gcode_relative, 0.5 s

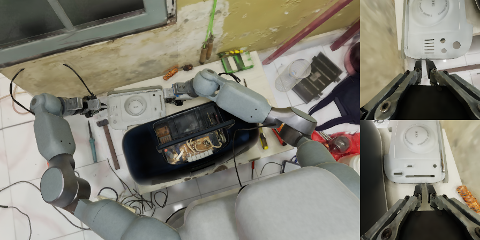R 526 96 25, 20 51 -84, 98 -13 15, 11. L 570 368 26, 12 -53 -84, -97 11 -21, 11. Camera 133 140 1192, 24 -7 -97, -27 -96 0

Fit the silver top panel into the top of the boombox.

T1 G91 G1 X-0.9 Y7.2 Z4.6 A0.0 B0.0 C0.0 S10.7
T2 G91 G1 X0.2 Y-10.7 Z0.5
